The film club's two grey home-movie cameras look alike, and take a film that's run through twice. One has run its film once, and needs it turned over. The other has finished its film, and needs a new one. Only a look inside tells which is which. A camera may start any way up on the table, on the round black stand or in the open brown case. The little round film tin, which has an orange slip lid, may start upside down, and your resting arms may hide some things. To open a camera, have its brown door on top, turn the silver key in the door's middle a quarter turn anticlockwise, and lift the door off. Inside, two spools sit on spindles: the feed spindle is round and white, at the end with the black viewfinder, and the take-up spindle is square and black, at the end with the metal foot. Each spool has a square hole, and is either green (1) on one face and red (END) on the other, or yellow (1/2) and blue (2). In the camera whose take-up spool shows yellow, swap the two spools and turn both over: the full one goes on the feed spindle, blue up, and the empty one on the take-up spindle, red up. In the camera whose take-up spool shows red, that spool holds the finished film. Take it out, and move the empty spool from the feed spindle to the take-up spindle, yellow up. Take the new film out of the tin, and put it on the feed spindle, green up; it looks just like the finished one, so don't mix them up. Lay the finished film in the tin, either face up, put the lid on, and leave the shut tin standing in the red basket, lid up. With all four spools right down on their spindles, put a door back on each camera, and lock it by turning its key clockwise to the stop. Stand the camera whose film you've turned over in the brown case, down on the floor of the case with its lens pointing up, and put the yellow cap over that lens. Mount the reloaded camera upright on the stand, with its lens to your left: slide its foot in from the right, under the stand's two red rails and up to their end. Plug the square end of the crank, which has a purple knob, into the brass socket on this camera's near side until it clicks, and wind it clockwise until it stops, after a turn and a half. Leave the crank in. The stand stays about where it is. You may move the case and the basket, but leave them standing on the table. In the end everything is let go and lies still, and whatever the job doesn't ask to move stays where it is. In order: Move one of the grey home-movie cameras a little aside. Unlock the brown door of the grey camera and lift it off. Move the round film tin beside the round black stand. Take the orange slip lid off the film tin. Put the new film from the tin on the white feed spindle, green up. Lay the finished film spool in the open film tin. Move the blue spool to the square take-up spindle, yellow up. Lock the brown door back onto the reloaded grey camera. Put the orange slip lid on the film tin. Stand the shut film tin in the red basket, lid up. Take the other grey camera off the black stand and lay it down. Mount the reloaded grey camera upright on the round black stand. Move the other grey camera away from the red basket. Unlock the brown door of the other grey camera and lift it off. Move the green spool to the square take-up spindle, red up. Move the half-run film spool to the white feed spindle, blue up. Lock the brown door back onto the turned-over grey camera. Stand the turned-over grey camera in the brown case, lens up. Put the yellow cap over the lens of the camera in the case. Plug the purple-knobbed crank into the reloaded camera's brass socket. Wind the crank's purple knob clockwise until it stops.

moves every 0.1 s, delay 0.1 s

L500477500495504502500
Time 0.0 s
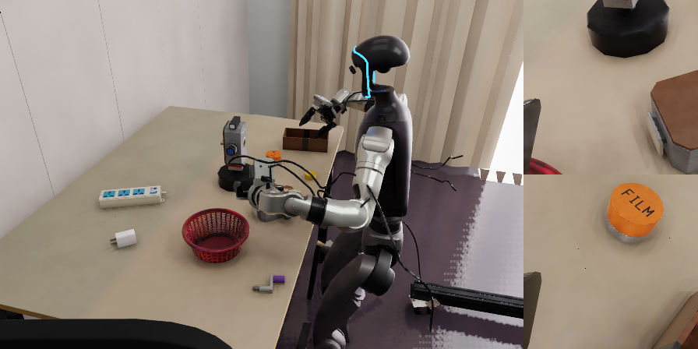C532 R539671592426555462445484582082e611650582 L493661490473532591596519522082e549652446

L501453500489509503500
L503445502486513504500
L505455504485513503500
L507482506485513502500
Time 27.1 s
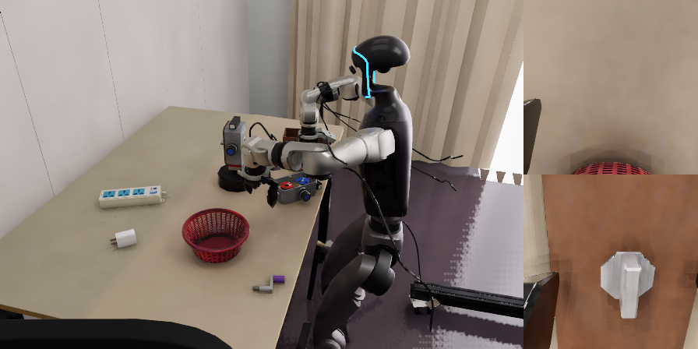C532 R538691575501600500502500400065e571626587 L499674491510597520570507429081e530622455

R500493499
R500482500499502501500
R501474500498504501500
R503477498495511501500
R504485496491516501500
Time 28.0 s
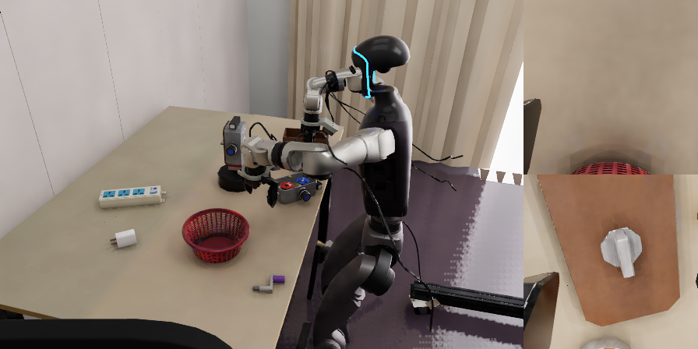C532 R540681576495599488473487405066e578621589 L499674491510597520570507429081e530622455

R498496498489522502500
R497496499489522502500
R497496499490522501500
R496496499490523501500
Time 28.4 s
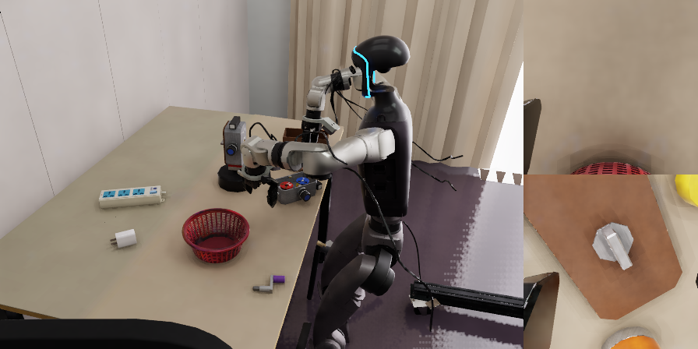C532 R539680576488597480450476417066e583620590 L499674491510597520570507429081e530622455

R496497499490523501500
R496498500490523500500
R495497501490523500500
R494497502490524500500
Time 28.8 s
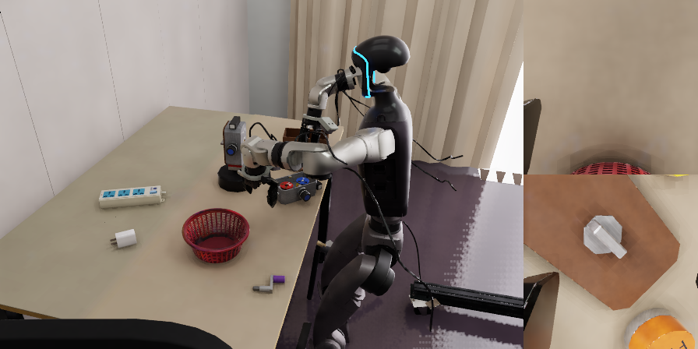C532 R538679577481595474430468436066e586620590 L499674491510597520570507429081e530622455

R494498502491524499500
R493498502491524499500
R493499502491523498500
R493499503491524498500
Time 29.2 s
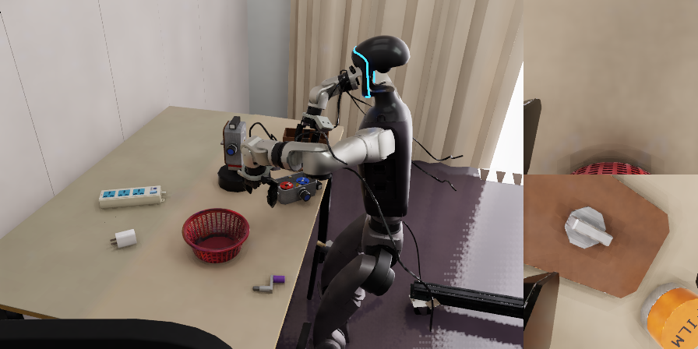C532 R535679577474592471416464460066e588620591 L499674491510597520570507429081e530622455

R493499504491524497500
R493499504491524497500
R492500504491524497500
R492501505491524497500
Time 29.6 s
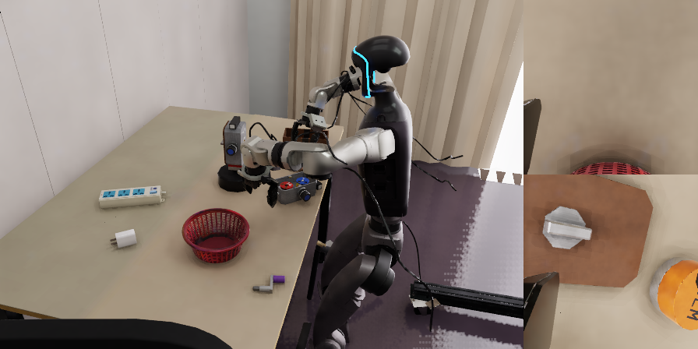C532 R533678579468590471408464487066e589620591 L499674491510597520570507429081e530622455

R492501505491524496500
R491501505491524496500
R490501504491523496500e498507501
R489501504491523496500e496508501
